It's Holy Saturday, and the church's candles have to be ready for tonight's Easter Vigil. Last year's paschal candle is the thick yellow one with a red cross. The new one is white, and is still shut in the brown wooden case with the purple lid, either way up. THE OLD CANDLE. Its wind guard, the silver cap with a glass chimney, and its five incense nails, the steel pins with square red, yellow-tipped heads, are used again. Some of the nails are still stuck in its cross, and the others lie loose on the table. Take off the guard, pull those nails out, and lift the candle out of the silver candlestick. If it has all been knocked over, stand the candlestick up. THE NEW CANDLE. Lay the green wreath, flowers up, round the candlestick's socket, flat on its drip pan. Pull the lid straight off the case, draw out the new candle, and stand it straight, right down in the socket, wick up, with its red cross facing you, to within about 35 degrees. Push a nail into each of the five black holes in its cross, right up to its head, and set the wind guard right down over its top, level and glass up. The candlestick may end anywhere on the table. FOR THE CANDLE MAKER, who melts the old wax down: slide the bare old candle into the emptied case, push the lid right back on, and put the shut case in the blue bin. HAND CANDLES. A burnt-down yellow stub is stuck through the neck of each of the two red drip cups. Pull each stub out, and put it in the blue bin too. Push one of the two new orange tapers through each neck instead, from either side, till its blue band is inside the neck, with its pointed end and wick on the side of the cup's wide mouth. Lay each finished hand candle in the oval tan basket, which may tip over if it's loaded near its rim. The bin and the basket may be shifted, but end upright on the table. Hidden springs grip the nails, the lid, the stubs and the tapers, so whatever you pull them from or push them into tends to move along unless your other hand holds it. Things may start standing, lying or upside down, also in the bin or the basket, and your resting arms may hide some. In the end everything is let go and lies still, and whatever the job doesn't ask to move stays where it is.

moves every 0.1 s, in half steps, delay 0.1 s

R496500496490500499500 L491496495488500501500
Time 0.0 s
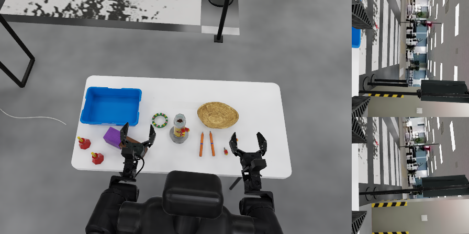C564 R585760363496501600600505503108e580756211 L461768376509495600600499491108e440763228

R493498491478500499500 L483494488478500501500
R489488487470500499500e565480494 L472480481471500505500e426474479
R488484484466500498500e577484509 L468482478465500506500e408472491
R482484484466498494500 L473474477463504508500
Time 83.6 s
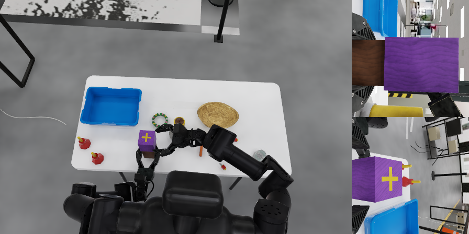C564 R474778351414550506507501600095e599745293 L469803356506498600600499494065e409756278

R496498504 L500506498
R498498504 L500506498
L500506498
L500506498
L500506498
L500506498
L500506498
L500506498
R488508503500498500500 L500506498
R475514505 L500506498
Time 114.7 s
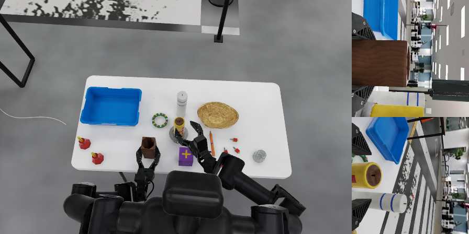C564 R512776373454533583587498549077e609753267 L470803356506498600600499493065e409756278

R496500500
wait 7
R493506511
R483510524
R483510528498500498500
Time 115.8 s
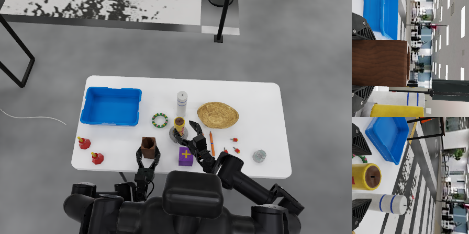C564 R510777375454532583587499549077e608753268 L470803356506498600600499493065e409756278

R485508524
R488506521
R493506511
R497506510
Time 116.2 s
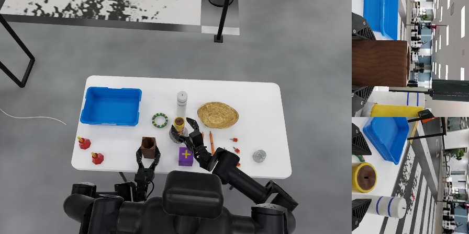C564 R507778379454533582587498549077e604755271 L470803356506498600600499493065e409756278

R495506511
R492506513
R492504513
R495504511
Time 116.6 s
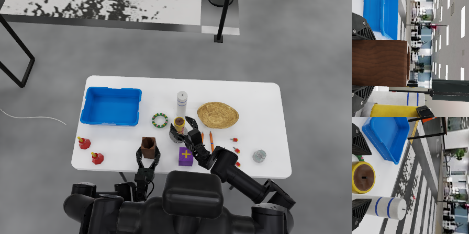C564 R506779381454534582587498549077e602755273 L470803356506498600600499493065e409756278

R497502508
R498502504500500500466
R500500502500500500466
R500500500500500500472
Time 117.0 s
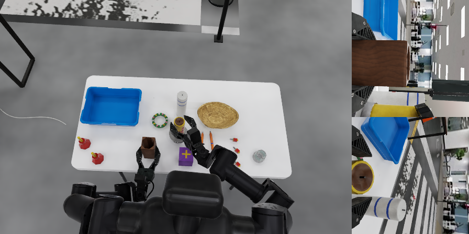C564 R506780382454534582587498549057e601755273 L470803356506498600600499493065e409756278

R500500500500500500487
R500500500500500500487
R500500500500500500487
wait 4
R500490500
R500480500
R500470500
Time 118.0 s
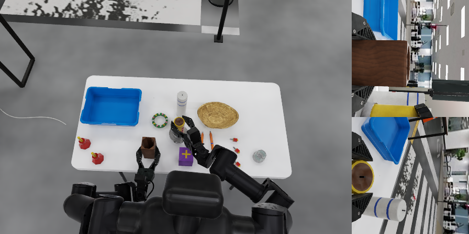C564 R505780381454535582587498550057e601755274 L470803356506498600600499493065e409756278

R502464504
R504460504
R504458504
R503438506
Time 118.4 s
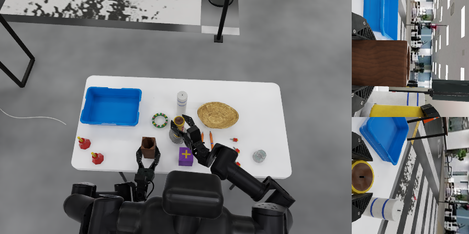C564 R505774381454535582587498550057e602754276 L470803356506498600600499494065e409756278

R501420506
R498404504
R490400499504498502490
R456404477504486502490
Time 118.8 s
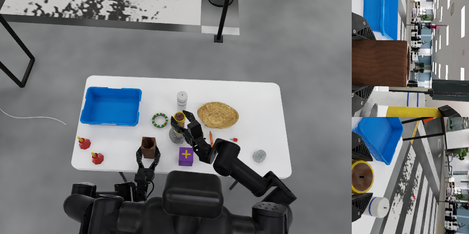C564 R504760381454536581586498550057e601752280 L470803356506498600600499494065e409756278

R432410460504478502490e472496533
R426432457502478502490e468500529
R436448462502480504490
R444458465502482502490
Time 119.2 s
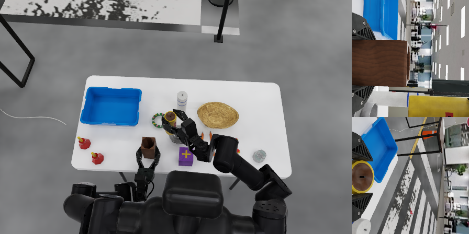C564 R492748373442535573578499562057e597751286 L470803356506498600600499494065e409756278

R459470475502486502490
R457476473502486502490
R448482466502482500490
R435482456500478502490
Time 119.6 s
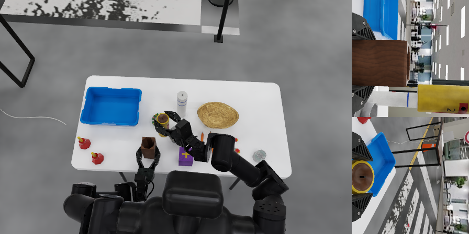C564 R482745366434535566570499571057e594750289 L470803356506498600600499494065e409756278

R459486475502488502490
R464494478502490500490
R461498475500488500490
R457496473500486502490
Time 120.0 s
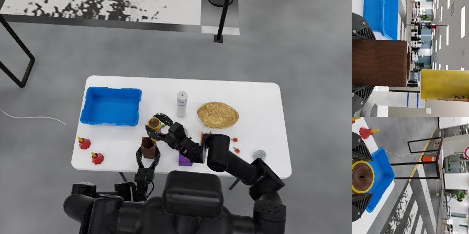C564 R473744360428535559563499578057e591750292 L470803356506498600600499494065e409756278

R466498480500490502490
R476496485500492502490
R481500490502494502490
R487504494
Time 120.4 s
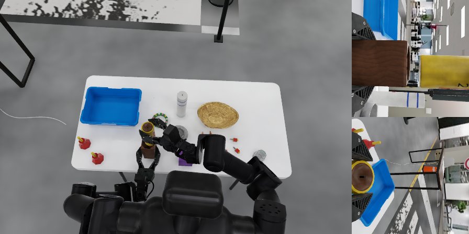C564 R468745357424535555558500581057e589750293 L470803356506498600600499494065e409756278

R491508495500498500490
R491508495500496500490
R491506495
R493506495500498502490
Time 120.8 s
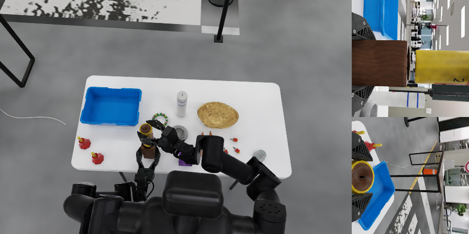C564 R466747355423535553556499583057e589750293 L470803356506498600600499494065e409756278

R494506497
hold
hold
R500496500
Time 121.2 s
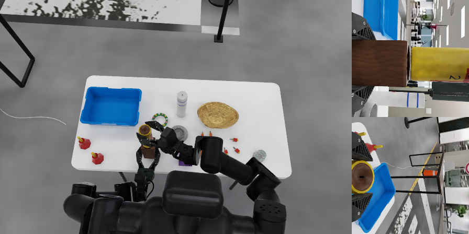C564 R465749355422535552556500583057e589750292 L470803356506498600600499494065e409756278

R500496500
hold
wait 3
R500502498
R503506494
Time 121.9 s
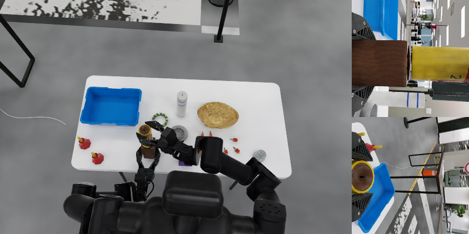C564 R465748355422535553556500583057e589751292 L470803356506498600600499494065e409756278

R501510494
R498510496
R498510498
R500512500
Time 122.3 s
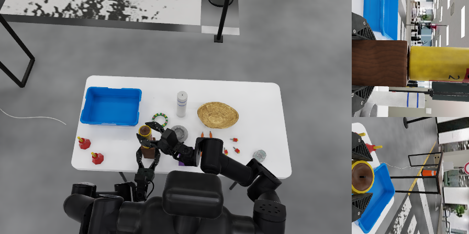C564 R465749354422534553556500583057e590751291 L470803356506498600600499494065e409756278

R502516500
R502518500
R500522500
R498522498
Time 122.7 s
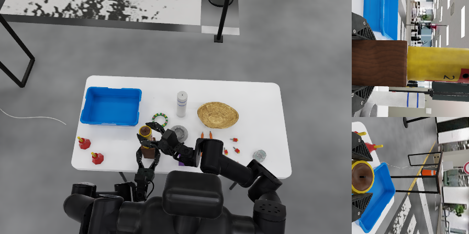C564 R465751355422534553556500583057e590751290 L470803356506498600600499494065e409756278

R498516498
R500510498
R500508496
R498506496
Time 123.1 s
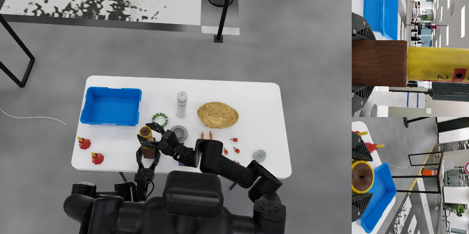C564 R466753355422534553556500583057e591752290 L470803356506498600600499494065e409756278

R498504498
R498504498
R498504498
R498504498
R498504498
hold
R498512498
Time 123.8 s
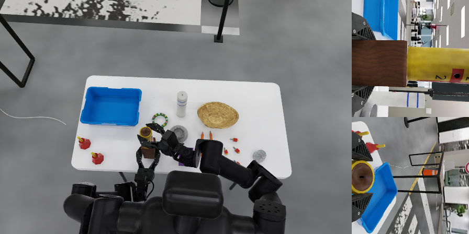C564 R466754355422535553556500583057e591752289 L470803356506498600600499494065e409756278

R498522498
R500530498
R502532498
R502532498
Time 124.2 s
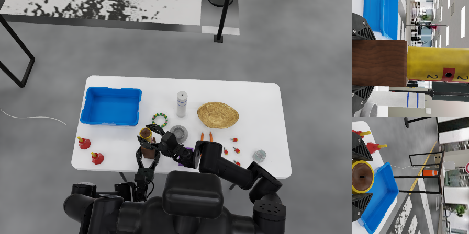C564 R465758355422534553556500583057e592752288 L470803356506498600600499494065e409756278

R502532500
R502532500
R502532500
R502532500
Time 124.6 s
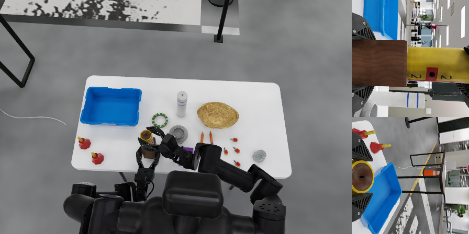C564 R465764355422534553556500583057e592753286 L470803356506498600600499494065e409756278

R502532500
R502532500
R502532500
R502530500
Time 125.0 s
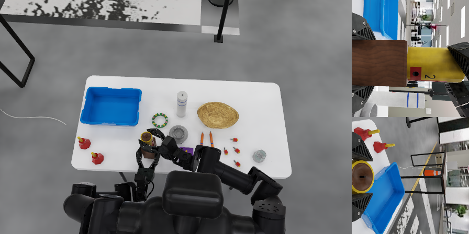C564 R465770355422534553556500583057e593754284 L470803356506498600600499494065e409756278

R502530500
R502530500
R502532498
R502528498
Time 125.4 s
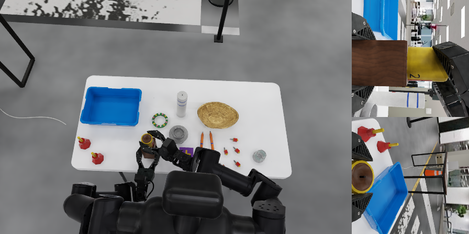C564 R465775355422534553556500583057e593755283 L470803356506498600600499494065e409756278

R502526500
R502522500
R502512500
R502510500
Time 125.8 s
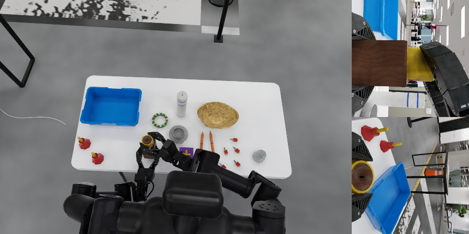C564 R465779355422534553556500583057e593756282 L470803356506498600600499494065e409756278

R502514500
R502518498
R502518500
R502512500500500498522
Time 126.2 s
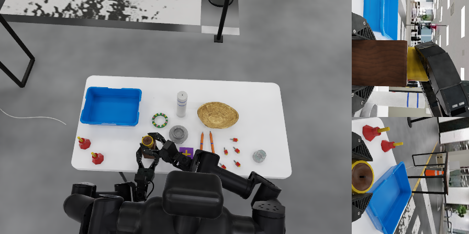C564 R465781355422534553556500583057e593756281 L470803356506498600600499494065e409756278

R502506500500500498522
R502502500502500498518e497506492
R502502500502500498508e497506492
R504504500
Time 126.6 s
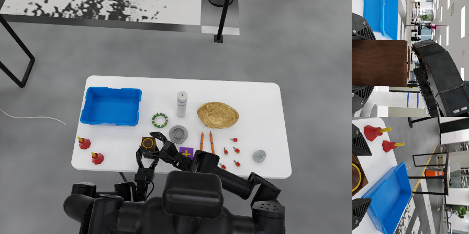C564 R465782354422534552556500583077e592756280 L470803356506499600600499494065e409756278

R504502502
R504500502
R502500502
R502502502
hold
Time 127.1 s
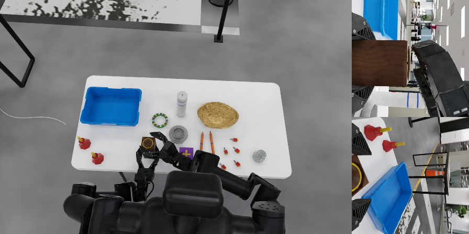C564 R465782355422535553556499583077e592756280 L470803356506499600600499494065e409756278

hold
hold
R518488488
R535474476
R554472470498498500500
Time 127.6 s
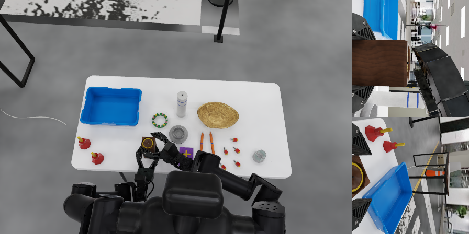C564 R469779352422535552556499583077e596755279 L470803356506499600600499494065e409756278

R562478469496496498500
R544488483
R543506491497490494509
R555522490493482489509
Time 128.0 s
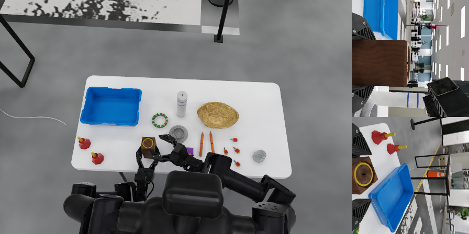C564 R478778347420538547551501586078e606751276 L470803356506499600600499494065e409756278

R572526500496484485507
R568522500496484485507
R569524498494482485505
R568522500496484485500
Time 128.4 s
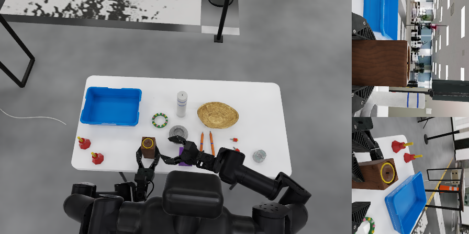C564 R491783345419548534539501592087e616743276 L470803356506499600600499494065e409756278

R572526502496484485506e535466494
R571528498496482485505e531468494
R572528502498484484500
R570528502498484484500
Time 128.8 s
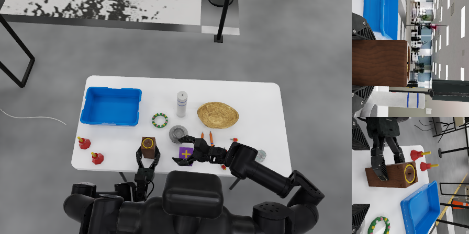C564 R505789344421557522527500596092e623736276 L470803356506499600600499494065e409756278

R570528500498484486500
R569528498498484486500
R565530497498484484500
R555526498500486486500
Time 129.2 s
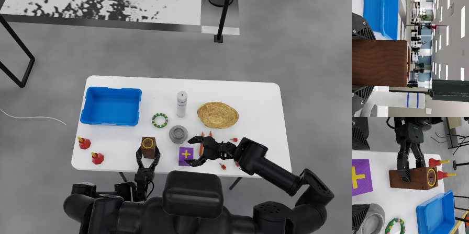C564 R518795343425566511514500599093e627730276 L470803356506499600600499494065e409756278

R546522501499488490500
R536520500499490492500
R524512501501494494500
R504512500
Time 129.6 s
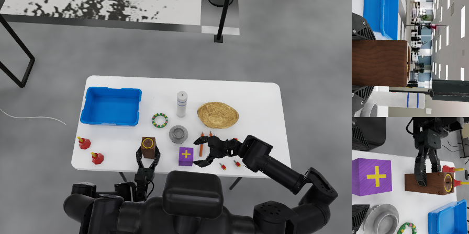C564 R526799342429570505507500600093e628728277 L470803356506499600600499494065e409756278

R492514501
R486516500
R488514501
R490514499498498500500
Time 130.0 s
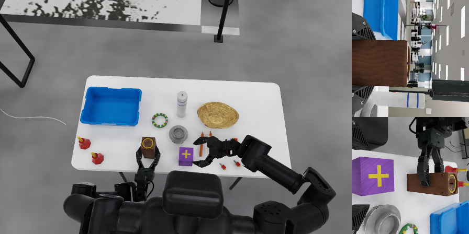C564 R524802343429570505507500600093e627730277 L470803356506499600600499494065e409756278

R490512499
R488512501
R492508501
R496504500
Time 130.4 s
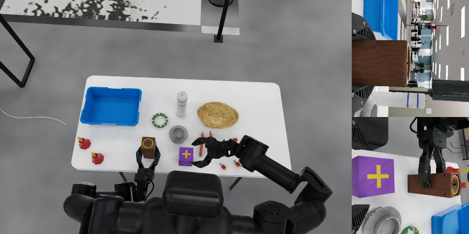C564 R523804343429571504506501600093e626731278 L470803356506499600600499494065e409756278

hold
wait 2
R488510501502498498500
R476520501
R470522500500496500500
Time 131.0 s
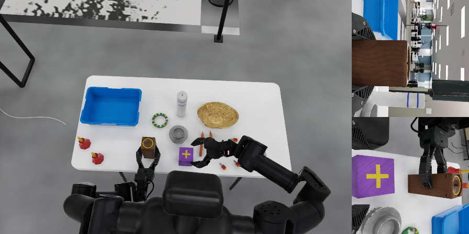C564 R520806343430571504505500600093e624732279 L470803356506499600600499494065e409756278

R478520501
R482516500
R488508501
R490506501
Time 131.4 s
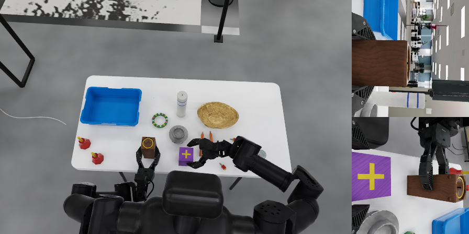C564 R517809343430571503504500600093e621735281 L470803356506499600600499494065e409756278

R490508501
R488510499
R488512499
R488512499
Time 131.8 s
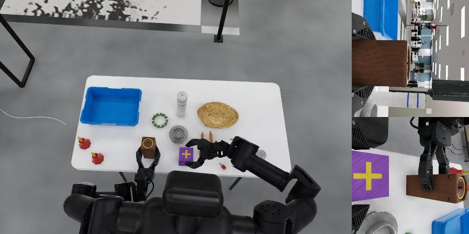C564 R515811343430571503504500600093e620736282 L470803356506499600600499494065e409756278

R492508499
R496504500500498500466
R498502500500498500466
R498498498500500500471
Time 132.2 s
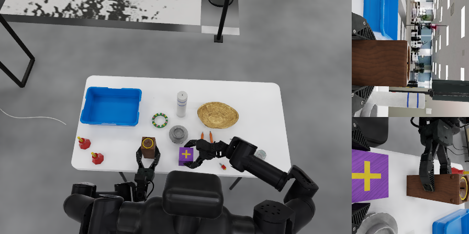C564 R514812343430571503504500600073e619737282 L470803356506499600600499494065e409756278

R498498500500500500487
R498498500500500500487
R500498500500500500487
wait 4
R498470502
R496442502
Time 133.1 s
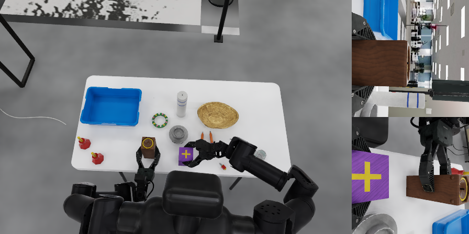C564 R514811342430572502504501600073e619736283 L470803356506499600600499494065e409756278

R474412515
R459402521504498498490
R440392527506496501490
R436392527506496501490
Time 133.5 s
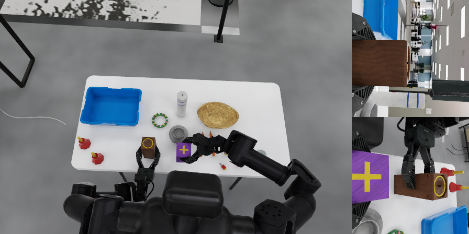C564 R507793345431572502503500600073e617733289 L470803356506499600600499494065e409756278

R434394527
R431394526506498501490e445494560
R424398527e430496562
R419402525
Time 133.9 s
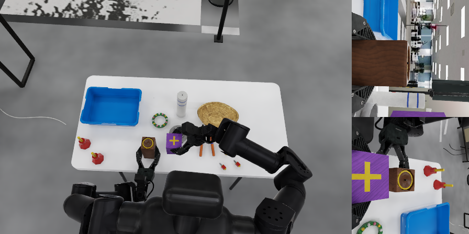C564 R495774350432573503503498600073e607731300 L470803356506499600600499494065e409756278

R421428519502502502490
R427452518
R428468512
R455478509
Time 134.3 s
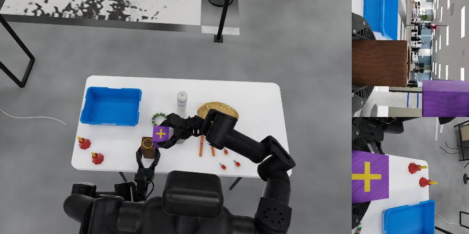C564 R480764352431573504503498600073e594730309 L470803356506499600600499494065e409756278

R459496503500502502490
R458510501498504502490
R452512494
R462514496498502502490
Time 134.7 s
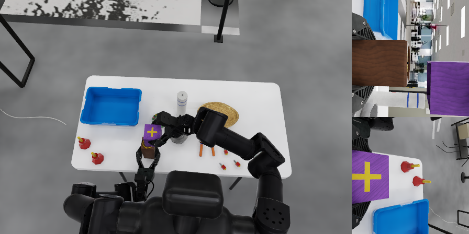C564 R471763353430572504504498600073e586731311 L470803356506499600600499494065e409756278

R470512499
R482514498498502500490
R488516499
R492518499e502496502
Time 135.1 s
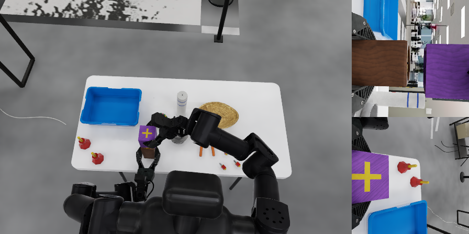C564 R467766352430572505505499600073e583732311 L470803356506499600600499494065e409756278

R492518499498502502490e504496502
R496516504
R496516504
R496512502
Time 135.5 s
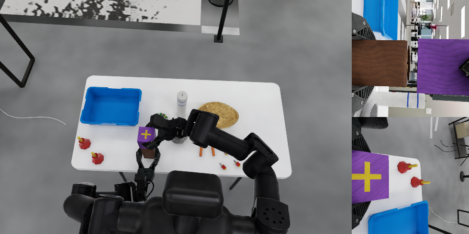C564 R466768352430571504506500600073e583732311 L470803356506499600600499494065e409756278

R496506500
hold
hold
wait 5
R500506502 L500502500500500500514
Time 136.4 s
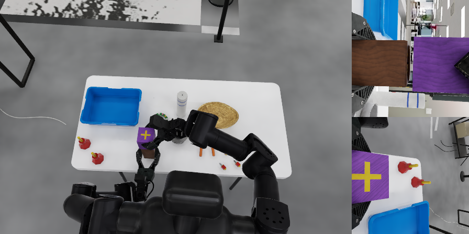C564 R466769352430571504506500600073e582733311 L470803356506499600600499494065e409756278

R500512502502502500490 L500502500500500500509
R502514500 L500500500500500500507
R502512496 L504498498
R502510498 L504496498
